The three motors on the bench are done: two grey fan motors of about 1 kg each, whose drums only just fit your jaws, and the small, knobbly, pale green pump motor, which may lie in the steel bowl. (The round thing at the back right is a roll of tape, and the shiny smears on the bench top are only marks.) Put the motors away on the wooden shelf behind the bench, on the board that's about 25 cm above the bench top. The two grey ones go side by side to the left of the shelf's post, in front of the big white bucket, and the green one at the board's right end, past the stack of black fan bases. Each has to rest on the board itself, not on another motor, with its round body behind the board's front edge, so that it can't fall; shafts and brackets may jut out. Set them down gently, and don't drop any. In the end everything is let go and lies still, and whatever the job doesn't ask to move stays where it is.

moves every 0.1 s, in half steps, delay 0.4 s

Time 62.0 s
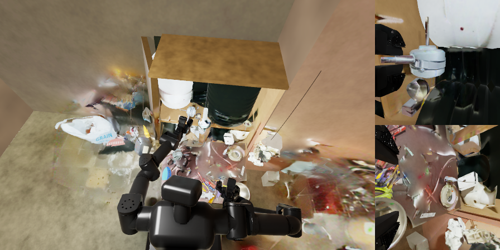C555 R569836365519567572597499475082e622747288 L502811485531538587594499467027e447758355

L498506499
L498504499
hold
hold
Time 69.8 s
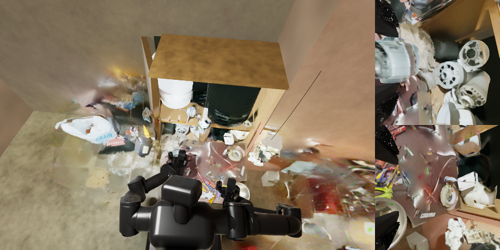C555 R569836365519567572597500475082e622747288 L478851434487553584597523500076e423783332

L512352527518522501490e454468509
L506354540516520500490
L501358553516520500490
L489374578516512500490
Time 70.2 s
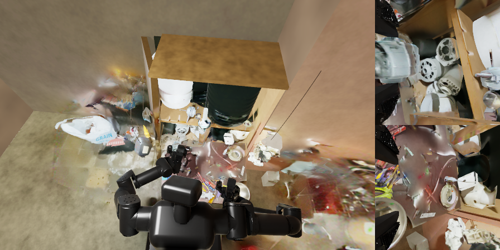C555 R569836365519567572597500475082e622747288 L479829436500547588596526486076e410776335

L483390593514508499490
L478418593510504499490
L479436589508500498490e518480526
L481446581508498498490e523488524
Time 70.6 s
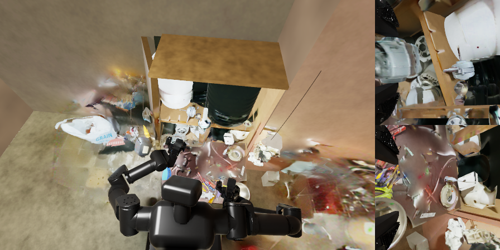C555 R569836365519567572597500475082e622747288 L479808443511542590592529475076e404769339

L489448578509498496490
L488448585508498498490
L488446585508498498490
L492448585509498496490
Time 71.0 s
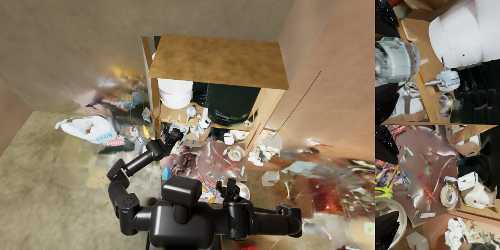C555 R569836365519567572597500475082e622747288 L475801458513541590592529473076e405764344

L498456586509500496490
L500460582508500498490
L500462582508500498490
L503460582508500498490
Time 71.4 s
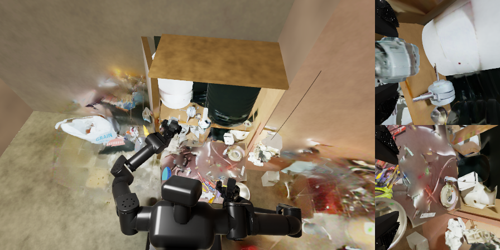C555 R569836365519567572597500475082e622747288 L472799473513541590592529474076e412760350

L504462575508498498490
L505460553508498498490
L507472541507500499490
L507484536507502499490
